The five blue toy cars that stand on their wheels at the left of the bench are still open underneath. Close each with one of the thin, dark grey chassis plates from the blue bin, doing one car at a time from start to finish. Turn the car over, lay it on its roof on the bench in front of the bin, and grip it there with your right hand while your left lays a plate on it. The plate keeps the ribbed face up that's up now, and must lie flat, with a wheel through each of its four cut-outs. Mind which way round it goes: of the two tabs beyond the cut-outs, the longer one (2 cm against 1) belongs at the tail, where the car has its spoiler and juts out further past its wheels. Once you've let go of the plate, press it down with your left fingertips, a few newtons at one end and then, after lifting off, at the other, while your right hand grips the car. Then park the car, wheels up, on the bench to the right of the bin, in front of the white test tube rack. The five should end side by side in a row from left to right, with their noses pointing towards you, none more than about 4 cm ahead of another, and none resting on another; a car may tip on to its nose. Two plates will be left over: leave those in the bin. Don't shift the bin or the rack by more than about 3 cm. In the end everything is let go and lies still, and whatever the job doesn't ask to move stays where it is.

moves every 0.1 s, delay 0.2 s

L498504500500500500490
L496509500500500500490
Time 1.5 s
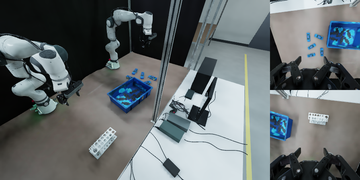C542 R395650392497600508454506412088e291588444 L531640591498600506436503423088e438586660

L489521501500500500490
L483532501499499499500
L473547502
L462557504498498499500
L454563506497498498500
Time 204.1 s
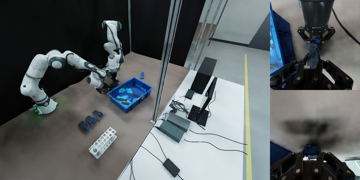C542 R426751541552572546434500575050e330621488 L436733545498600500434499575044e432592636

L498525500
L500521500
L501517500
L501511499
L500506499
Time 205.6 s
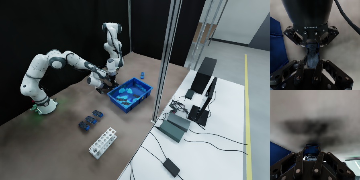C542 R426751541552572546434500575050e330621488 L433744545499600500434499575044e433596630

L500506499
L500507499
L499506499
L499504499
L499501498500500500514
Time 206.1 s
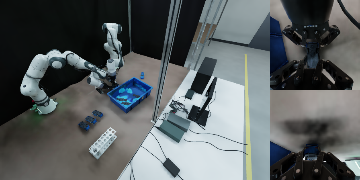C542 R426751541552572546434500575050e330621488 L433745545499600500434499575044e434596629

L499501498500500500514
L499501498500500500514
L500501499500500500511
hold
hold
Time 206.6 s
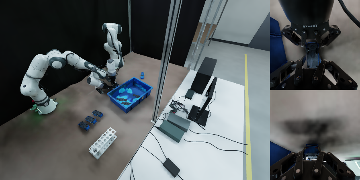C542 R426751541552572546434500575050e330621488 L432746545499600500434500575058e434597628

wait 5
L500496500
L500492500
L501485502
L502478504500500501500
L508478511499500503460
L513479518497500505460
L518483527496500507460
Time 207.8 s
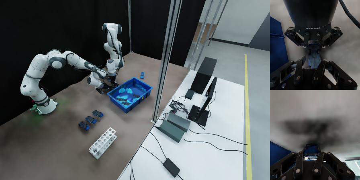C542 R426751541552572546434500575050e330621488 L433745543499600498434501575058e434597629

L522486533495501508460
L519489532495501507473
L515491529495501505482
L507494522496501503493
L500497516497501502500
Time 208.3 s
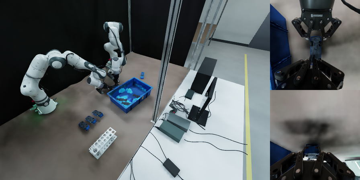C542 R426751541552572546434500575050e330621488 L440742547492600494434499575007e436594633

L496498512
L495499509
L496497508
L497497507
L497496507
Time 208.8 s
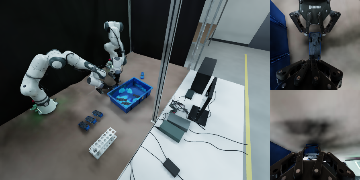C542 R426751541552572546434500575050e330621488 L442744551491599492434500575000e438594635

L497496507
L497496507
L497496507
L498496507
L499496506
L501495504
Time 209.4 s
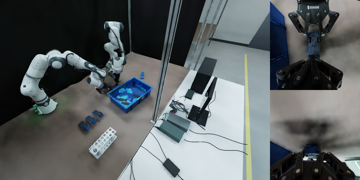C542 R426751541552572546434500575050e330621488 L442744552490599491434500575000e438594635

L501495502
L500495501
L500497501
hold
hold
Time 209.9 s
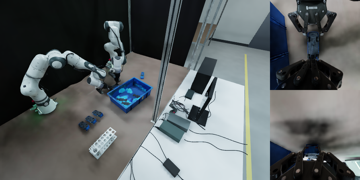C542 R426751541552572546434500575050e330621488 L442743553490599490434501575000e437593637

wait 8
L500501498
L500501498
L500501498
L500502498
L500504498
L500507498
L500510498
L500511498
L500512498
L501511497
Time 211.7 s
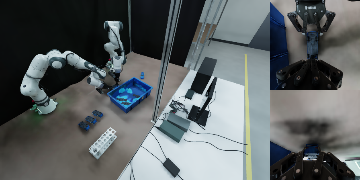C542 R426751541552572546434500575050e330621488 L441743553490599491434500575000e437592637

L501509496
L501507495
L501506494
L501506494
L501506494
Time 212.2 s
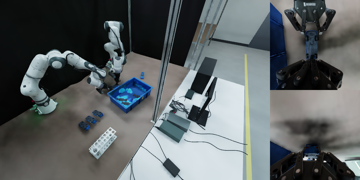C542 R426751541552572546434500575050e330621488 L441744554489599492434499575000e437593636

L500505496
L499505498
L499505499
L499505499
L499505500
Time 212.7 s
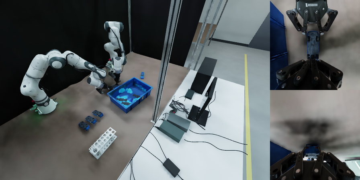C542 R426751541552572546434500575050e330621488 L442745553489599490434500575000e438593636

L499498500
L499491500
L494484495499500501500
L488478492498500503500
L474479481495500507500
L462482473493500510500
L455486468491500512500
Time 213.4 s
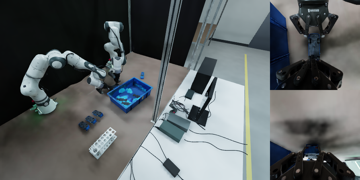C542 R426751541552572546434500575050e330621488 L440743550488599488434501575000e438594635

L453492463490500513500
L462499468491500512500
L472505474493499510500
L485509483496499507500
L493510490498499505500
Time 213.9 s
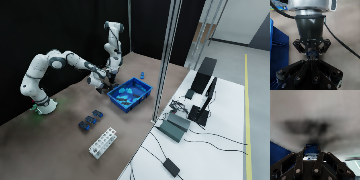C542 R426751541552572546434500575050e330621488 L424739538476595478435501576000e439595633

L497506495499499503500
L498502497
L499498498
L500495499
L500495499
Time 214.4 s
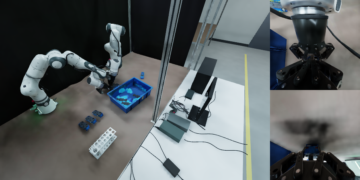C542 R426751541552572546434500575050e330621488 L422744535472593476435500576000e444599628

L500495499
L500495500
L500496501
L500496501
L500497502
